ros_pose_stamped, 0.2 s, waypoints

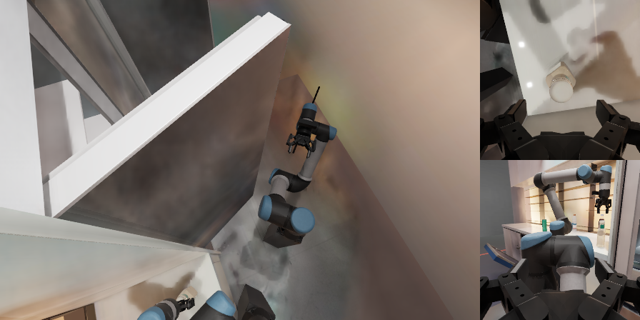R 131 -540 493, -12 99 0, 99 12 -1, 83. L 342 262 543, 0 0 -100, 79 62 0, 85. Camera 200 10 1546, 16 -35 -92, -91 -42 0
right_pose: {position: {x: 0.1310, y: -0.5399, z: 0.4926}, orientation: {x: -0.470, y: -0.528, z: -0.466, w: 0.532}}
right_gripper: {position: 0.0827}
left_pose: {position: {x: 0.3421, y: 0.2622, z: 0.5431}, orientation: {x: -0.438, y: -0.899, z: -0.002, w: 0.001}}
left_gripper: {position: 0.0846}

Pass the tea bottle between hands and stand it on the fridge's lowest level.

right_pose: {position: {x: 0.1305, y: -0.5402, z: 0.4929}, orientation: {x: -0.472, y: -0.528, z: -0.470, w: 0.527}}
right_gripper: {position: 0.0832}
left_pose: {position: {x: 0.3412, y: 0.2626, z: 0.5174}, orientation: {x: -0.436, y: -0.900, z: -0.003, w: -0.001}}
left_gripper: {position: 0.0848}
